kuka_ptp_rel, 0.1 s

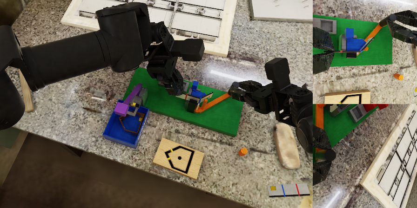R joints -45 -32 40 -88 -34 52 21, 622 -106 91, 52 52 -68, 71 -70 0, 22. L joints -87 34 -94 -81 33 35 -58, 537 71 122, -2 -42 -91, -100 5 0, 4. Camera 168 42 796, 41 12 -90, 27 -96 0

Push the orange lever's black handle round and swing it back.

R: PTP_REL {A1 1.77, A2 -1.95, A3 -0.86, A4 -2.89, A5 -1.14, A6 0.37, A7 -0.74}
R: GRIP(0.0)
L: GRIP(0.0)
